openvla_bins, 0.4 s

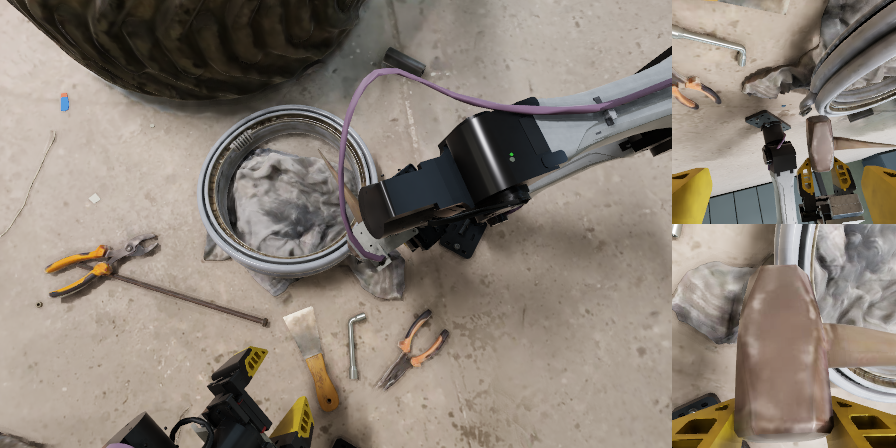R 88 -6 558, -23 20 95, -62 -78 2, 40. L -74 206 476, 38 -39 84, -61 -79 -9, 78. Camera 723, 0 -20 -98

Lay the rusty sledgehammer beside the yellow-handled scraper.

107 200 127 131 120 107 0 128 128 128 128 128 129 210
